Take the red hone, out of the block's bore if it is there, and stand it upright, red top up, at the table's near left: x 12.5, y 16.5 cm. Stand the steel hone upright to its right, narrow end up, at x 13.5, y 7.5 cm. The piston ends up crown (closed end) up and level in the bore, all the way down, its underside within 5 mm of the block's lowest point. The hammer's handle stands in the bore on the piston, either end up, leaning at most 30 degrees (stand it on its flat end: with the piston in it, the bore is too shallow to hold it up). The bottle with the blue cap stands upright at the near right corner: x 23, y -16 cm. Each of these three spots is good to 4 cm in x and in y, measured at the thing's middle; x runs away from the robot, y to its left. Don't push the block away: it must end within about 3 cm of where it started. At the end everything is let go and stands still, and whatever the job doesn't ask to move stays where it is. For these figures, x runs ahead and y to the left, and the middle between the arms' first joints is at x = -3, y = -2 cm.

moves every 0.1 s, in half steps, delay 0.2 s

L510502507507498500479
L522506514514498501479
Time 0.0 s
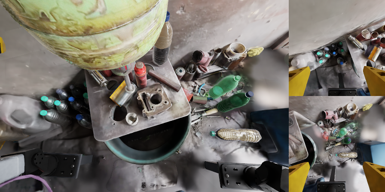C568 R605559297503589546600501493093 L401557304502587550600500495093

L544518505516500502489
L560520493520504500500
L560516487520504500500
L558518486520502497500
L558522489517502498500
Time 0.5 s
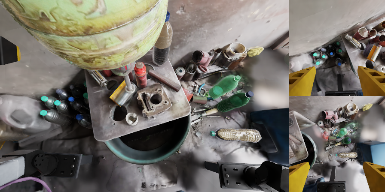C568 R605559297503589546600501493093 L411564302505585552599501490072

L562530487515504496500
L542516494515500496500
L540516493516500495500
L546518492518502493500
L562530484518506493500
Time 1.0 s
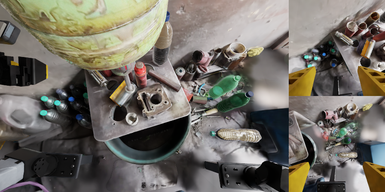C568 R605559297503589546600501493093 L422572298509583555599500484072

L546516492515504494500
L545514493516502492500
L549516494517502490500
L563530482516508492500
L547516490514504491500
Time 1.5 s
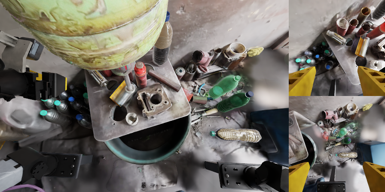C568 R605559297503589546600501493093 L433581293515581557597500475072

L545514493516500489500
L550516493517502488500
L563528482517506488500
L547516490514502488500
L546514492515500486500
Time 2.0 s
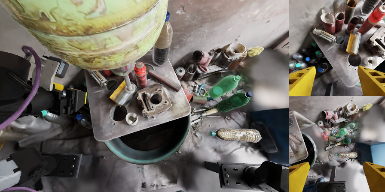C568 R605559297503589546600501493093 L445590287522579557594499465072

L553514489516502485500
L562526477515506486500
L548516486512502487500
L550512487514500485500
L556518485514502485500
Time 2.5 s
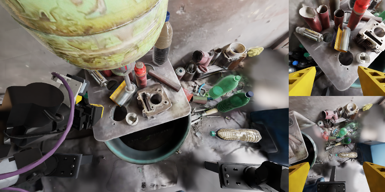C568 R605559297503589546600501493093 L455598281530576558590497457072

L565530473514506485500
L550522483512502487500
L552516487514502485500
L560514483516504482500
L570524473516508482500
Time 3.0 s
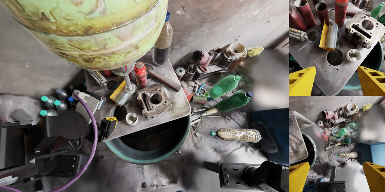C568 R605559297503589546600501493093 L464605275536572559587496451072

L557518480515506484500
L546516489512506487500
L535516493513506490500
L530522490512508494500
L526524489510510497500
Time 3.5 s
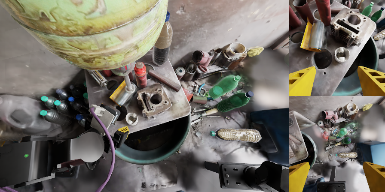C568 R605559297503589546600501493093 L473613270544568559582496443072

L521510496510508497500
L512506504508504499500
L505506506507500500500
L498510509505500504500
L496512509505498506500
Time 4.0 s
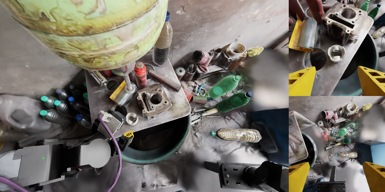C568 R605559297503589546600501493093 L476618268546567558580497440072

L493512510505498506500
L493514510504498508500
L492512511504498505500
L494506511505498504500
L496502509
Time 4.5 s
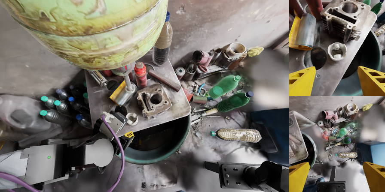C568 R605559297503589546600501493093 L475621268544569558580500439072

L497500508
L497500508
L497500508
L497500508
L497498508
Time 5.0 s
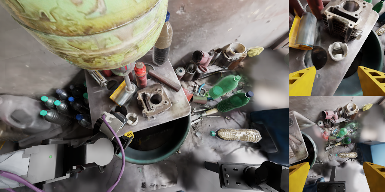C568 R605559297503589546600501493093 L475621269543569558580501439072

L496498505
hold
hold
hold
hold
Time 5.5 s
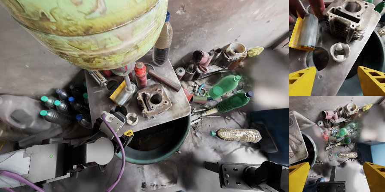C568 R605559297503589546600501493093 L474621269543568560580503440072

L527498507502502491500
L552494517503504482500
L555512526502504487500
L550520527500504490500
L543512519499506492500
L544506515498506489500
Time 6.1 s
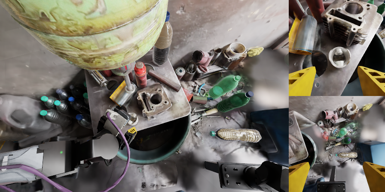C568 R605559297503589546600501493093 L478626274542567562581503441072

L545502513498506489500
L542502514497506490500
L537502510496506492500
L535496506496506492500
L532496504496506492500
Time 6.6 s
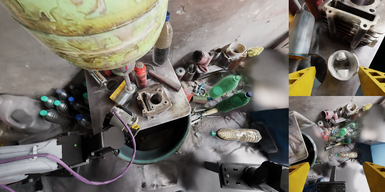C568 R605559297503589546600501493093 L479630277541567562581504442072

L529500504496504495500
L526502505495504496500
L525504504495504496500
L526496502496504495500
L527492500496504495500
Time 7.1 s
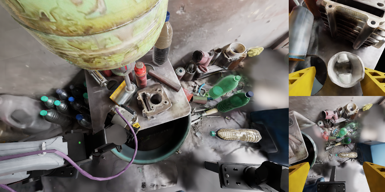C568 R605559297503589546600501493093 L479633278540568561581505442072

L528490499496504495500
L528490499496504495500
L524494498496504495500
L522494497496504495500
L518496496495504496500
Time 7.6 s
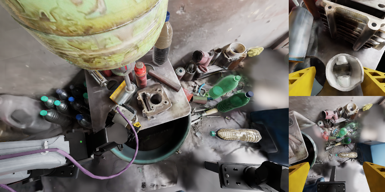C568 R605559297503589546600501493093 L480632279540568561581504442072

L512496497
L507500498
L500504497
L497504498
L496502499
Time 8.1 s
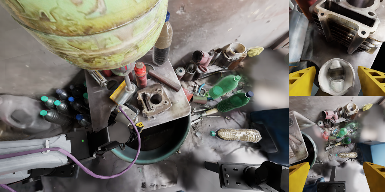C568 R605559297503589546600501493093 L483632278543568559580501440072

L496502499
hold
hold
hold
hold
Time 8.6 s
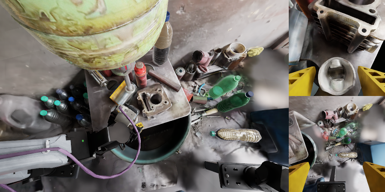C568 R605559297503589546600501493093 L483632278542569559580502440072

hold
R500500500500500500483 L502498501501500498460
R500500500500500500483 L502498501501500498460
R500500500500500500491 L502498501501500498460
L502498501501500498460
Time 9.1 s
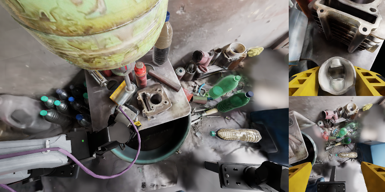C568 R605559297503589546600501493077 L483632278542569559580502440046

L499498502501500498460
L500498500501500498460
R487492520515496504500 L492488494499498502490
R476482539530494507500 L484476488
R451482546542488514500 L492454484494498488490
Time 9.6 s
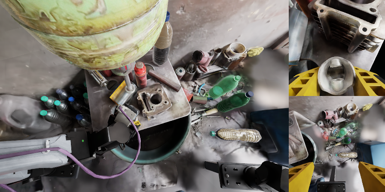C568 R605560297503589546600501493077 L483632278542569559580502440046

R433474543554484518500 L506434482490498470490
R419472535559480521500 L505434486485496459490
R415470531562478524500 L494448488481496456490
R413470533561476525500 L480460500475496456490
R412468532560476527500 L482458511475494454490
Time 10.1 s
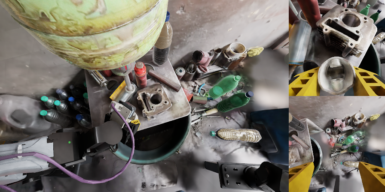C568 R593564301490577562599510504077 L483621277552564557581486442046

R412460532561476528500 L492446524474496448490
R410454530561474528500 L498440526473498445490
R409446529561474528500 L499438534475498444490
R407440528563474529500 L502436534475500444490
R402432524562472531500 L505434536475502444490
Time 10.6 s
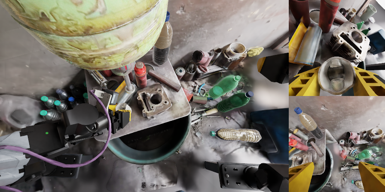C568 R577568303469557576595521523077 L477615284562558553579457456046

R403426520562472531500 L507430538475502444490
R431422519551480525500 L516436522483506455490
R432420514549482524500 L522426524486506455490
R426418509550482527500 L526418532487506453490
R428432506542482524500 L523420537489504457490
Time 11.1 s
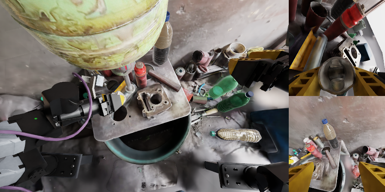C568 R561566306451533580587526543077 L474610292571551548568433471046

R428434506540482523500 L524422538489504457490
R429432512541484525500 L524422535487506458490
R431438509539486524500 L522426534488506459490
R425438507536486525500 L524420535488506459490
R425432507538486526500 L526418532488506459490
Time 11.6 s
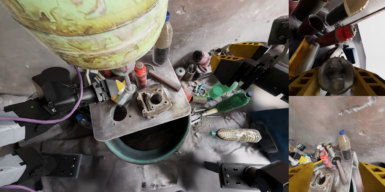C568 R543563306435514574575526561077 L474602301578542547554417484046

R426430505538486526500 L526418532490506460490
R426434505537486527500 L527412530488506459490
R426434502536486529500 L529412529488508459490
R429434502536486529500 L529412529489508462490
R426432502537486530500 L530408527487510460490
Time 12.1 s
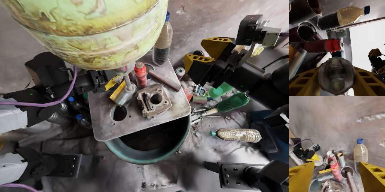C568 R526560307425499566563524573077 L477593307584532544537407497046

R425426507539486534500 L532406524487510460490
R430418507539486534500 L530410520489510462490
R436426515535488531500 L528410519489510462490
R446434515530490527500 L525412516489510464490
R451450516525492524500 L524416515491510466490
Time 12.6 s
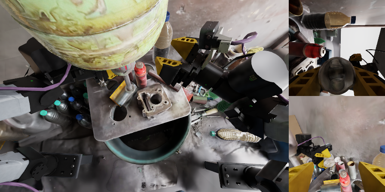C568 R510562310418486556553521582077 L481581313589520541518402509046

R457462511520492520500 L522424511494510471490
R467466508515494516500 L520430510496508475490
R475464506512494514500 L517436510497508478490
R479464504510496513500 L517440510498508479490
R479468504508496509500 L514444508502508481490
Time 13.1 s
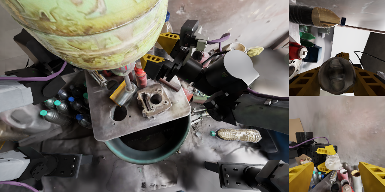C568 R502563314417479552549519585077 L484573317592511538505402518046

R479474504507496508500 L512450507502508484490
R482476504507496508500 L512452504504506485490
R485478504505498506500 L512452507504506485490
R490478500505498506500 L511454508504506488490
R491472498507498508500 L511458508506506489490
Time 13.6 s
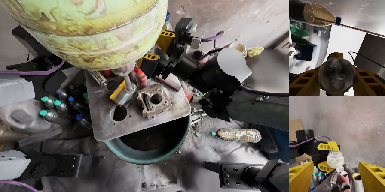C568 R500563315417479552548519585077 L486569319593507537498403524046

R493472500507498508500 L509462504507506490490
R493472500507498508500 L507470500508506493490
R493472500507498508500 L507472498509506494490
R493476500507498508500 L505470496510506493490
R496484499504498505500 L505470496510506493490
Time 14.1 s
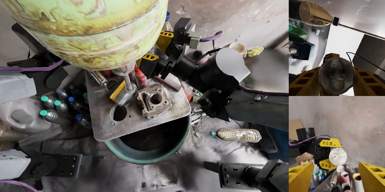C568 R499562315417477551548519586077 L487567320593506537496403526046

R498492499 L504470498510506493490
R501494498 L504474498509504494490
R501496498 L503480500508502496490
L500490500
hold
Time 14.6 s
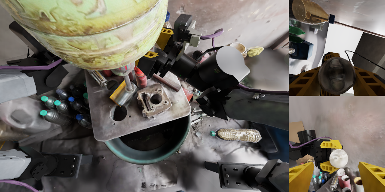C568 R498560315417475550547518586077 L487564320594502535494403522046

hold
hold
hold
R490498510
R480500520
R471502526
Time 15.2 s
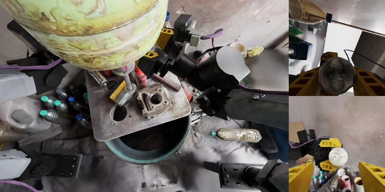C568 R498560315417474550547518586077 L487563319594501535494402521046

R469514525
R472520517
R476520515496502495500
R478524513495502494500
R479526514495502494500
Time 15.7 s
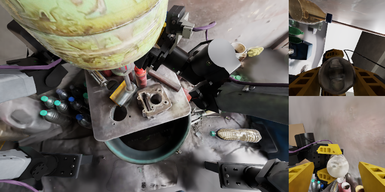C568 R493557318418471549546517587077 L487563320594501535494402521046

R485528514495504494500
R485528516495504494500
R484528515495504494500
R484524515495504494500
R488524513495504494500
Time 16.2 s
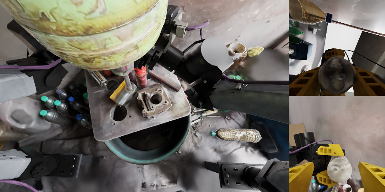C568 R491557319417471548544517588077 L487563320594501535494402521046

R493526512495506494500
R496528512493506492500
R496528512493506492500
R496528512493506492500
R496528512493506492500
R496526512495504494500
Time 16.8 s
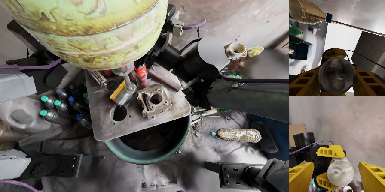C568 R489557320417471547544517588077 L487563320594501535494402521046

R497522508495504494500
R499512504
hold
hold
R501494498
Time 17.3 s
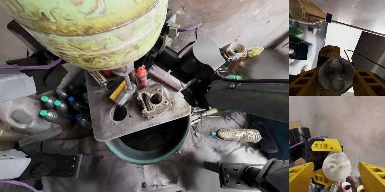C568 R489561321417475550547518586077 L487563320594501535494402521046

R501494498
R501494498
R501494498
R501494498
R501494498
R501494498
R501494498
R501494498
R501494498
R501496498
R501494498
R501496498
R501496498
R501496498502500501460
R501496498502500501460
R501496498502500501460
R500496497502498501460
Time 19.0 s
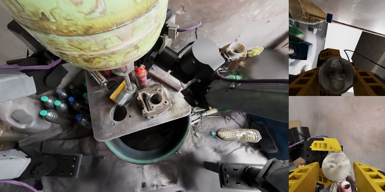C568 R489561321417476551547518586047 L487564320594502535494403522046

R500496497502498501460
R500496497502498501460
R500496497
R501496498
R501496498
R501496498
R501496498
R501496498
R501496498
R501496498
R501496498
R501496498
R500496497
R500496497
R500496497
R501496498
hold
hold
R500496497
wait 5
L500500500500500500525
L500500500500500500525
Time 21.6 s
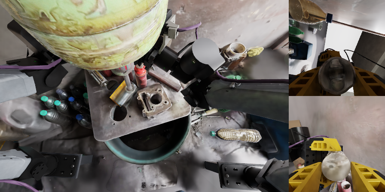C568 R489561321417476551547518586047 L487564320594502535494403522046

L501502498500500500522
R501506506 L501502498
R501512508495504496490
R501512508495506496490
R516516499494504495490 L486502489497504500500
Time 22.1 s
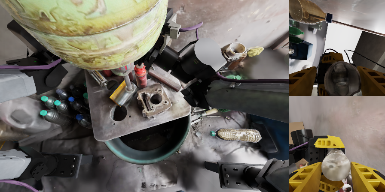C568 R489559320417473548545517588047 L487564320594502535494402521070

R530518490492502491490 L471502479497506500500
R539526484486502479490 L447510478498500503500
R542528481483502470490 L430518473495496506500
R541534485477504460490 L439524472494492518500
R536552485471506451490 L454532475493488527500
R528582483467504443490 L468550476487486538500
R524604481463504440490 L469566482482480544500
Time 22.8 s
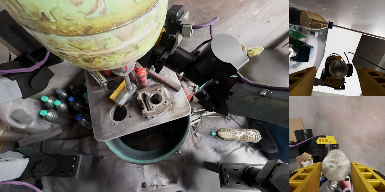C568 R496557315415485551548517586047 L476564318591506540497402520070

R524616478461504436490 L468582489480476550500
R524616475461504436490 L470582490482476551500
R527604470464502438490 L473578490483478552500
R530586473467504441490 L472576487485480554500
R531574465470502443490 L468572486485480554500
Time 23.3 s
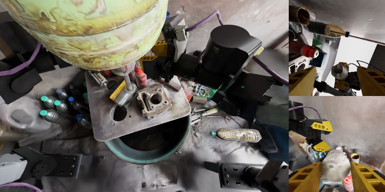C568 R500572311417523550555517582047 L471576317580534550520407531070

R531570461470502443490 L464570485485480554500
R538568459470502443490 L462566484485480554500
R541568458471502441490 L459566485485482554500
R545566456470502440490 L456566485482482554500
R546568455470500440490 L454570485481482556500
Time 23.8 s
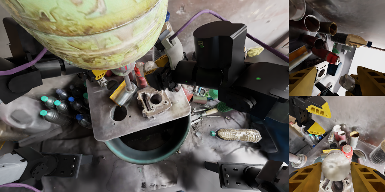C568 R504582306428554544559514579047 L467587316560559554543419541070

R550576453468500439490 L452574481478482556500
R553588452465500437490 L450572477480482557500
R554596451462500434490 L445570477480482557500
R555592449463500433490 L444566475480482557500
R554584451463500433490 L442564477480482557500
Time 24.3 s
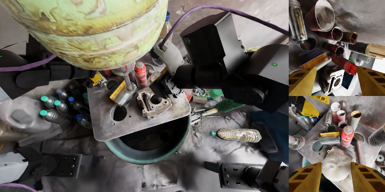C568 R509588299446577535563509577047 L461598314533578552560440552070

R555580453463498433490 L442562477481482558500
R539574467467498441490 L444560478481482558500
R530570477472498447490 L446556479483482557500
R526556479478498459490 L454540481485484544500
R531552475482498467490 L465532487488486536500
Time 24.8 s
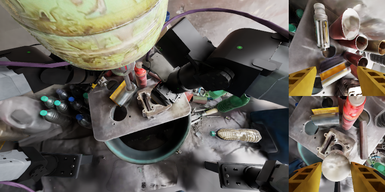C568 R511597296469593521564504577047 L455608313503589546571466561070

R537550473484498471490 L474526491492490531500
R535552473485498474490 L482526494491492528500
R535554473485498474490 L483524490491492526500
R534552475485498474490 L481522486490492520500
R535552473485498474490 L479522484491494516500
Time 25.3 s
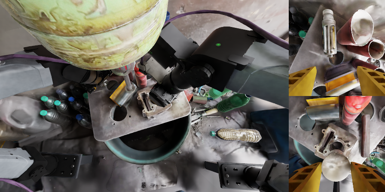C568 R511599296474595519564503577047 L454613315489589544573477565070

R534550475486498475490 L478524483491494516500
R534546475486498475490 L478526483489496514500
R533546472485498476490 L478524483489496514500
R533546472485498476490 L479520484490496513500
R531542475487498478490 L482516484493496512500
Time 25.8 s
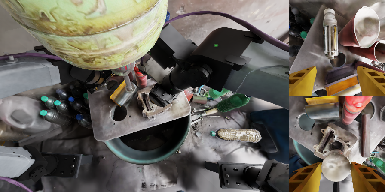C568 R511600295475595518564502577047 L453615315486590542573481565070

R524528481490498483490 L483512482494496511500
R517512488494498491490 L482512484494496511500
R510502493 L480512483493496512500
R505500496 L482512484493496510500
L485510484494496508500
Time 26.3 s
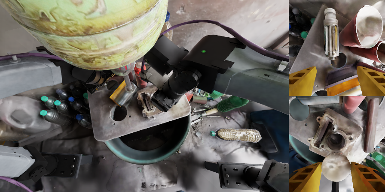C568 R515606293484598512563501577047 L453616315485590542573482566070

R499494502 L491506488496498505500
R499494502 L493504492
R499494502 L498504493
R499494502 L499504494
R499494502 L501504496
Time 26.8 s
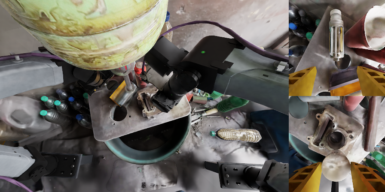C568 R515606292484598512563501578047 L451617314481590540572486567070

R499494502 L498504496
R499494502 L498504496
R499496502
R499496502
R499496502
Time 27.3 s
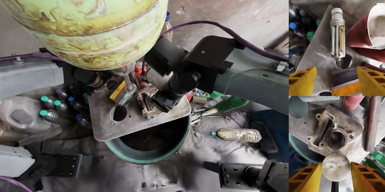C568 R515606292484598512563501578047 L451617313480590539573487567070

R497496500
R497496500
R497496500
R499496502
R499496502
R498496499
R498496499
hold
R488500509 L502498501500500500484
R478502516 L502498501500500500484
R470506523 L506504509501498498492
R464512528 L509510514502498497500
R469528525 L511522518504496495500
